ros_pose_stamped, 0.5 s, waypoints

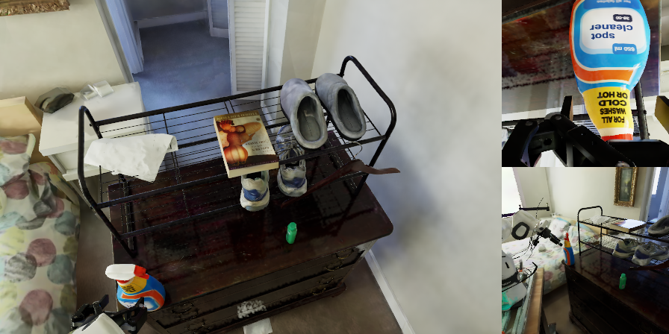R 283 330 185, 69 8 -72, -12 99 -2, 82. Camera 145 3 997, 58 10 -81, 19 -98 1
pose: {position: {x: 0.2830, y: 0.3302, z: 0.1852}, orientation: {x: -0.061, y: 0.924, z: 0.016, w: 0.376}}
gripper: {position: 0.0819}

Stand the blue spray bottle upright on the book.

pose: {position: {x: 0.3159, y: 0.3403, z: 0.1868}, orientation: {x: -0.050, y: 0.913, z: 0.023, w: 0.405}}
gripper: {position: 0.0821}
